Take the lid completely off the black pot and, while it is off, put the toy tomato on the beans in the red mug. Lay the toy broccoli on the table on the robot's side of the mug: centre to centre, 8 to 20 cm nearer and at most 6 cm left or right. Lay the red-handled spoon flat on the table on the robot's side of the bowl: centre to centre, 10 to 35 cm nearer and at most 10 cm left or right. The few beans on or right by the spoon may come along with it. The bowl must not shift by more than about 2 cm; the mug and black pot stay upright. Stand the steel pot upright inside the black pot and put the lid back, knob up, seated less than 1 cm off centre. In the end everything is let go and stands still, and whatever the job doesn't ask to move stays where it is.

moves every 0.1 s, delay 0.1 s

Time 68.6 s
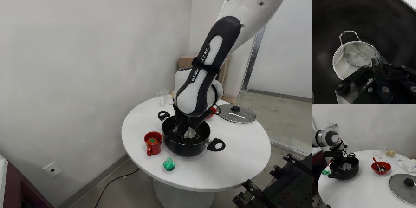C527 R524610358498600498428498431005e572455307

R499502508
R499502507
R499502507
R499502506
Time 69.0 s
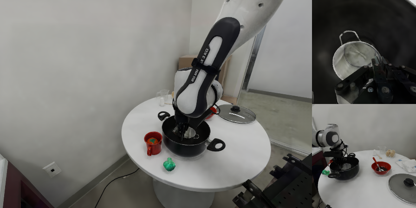C527 R524610358499600499428499430005e571455307

R498501504
R499501502
hold
hold
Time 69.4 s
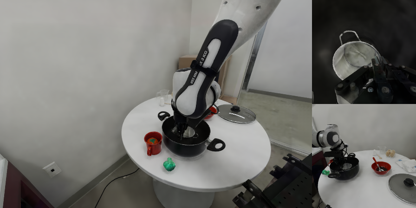C527 R523611360500600501428501430005e570456307

hold
hold
R501499499499500500535
R501499499499500500535
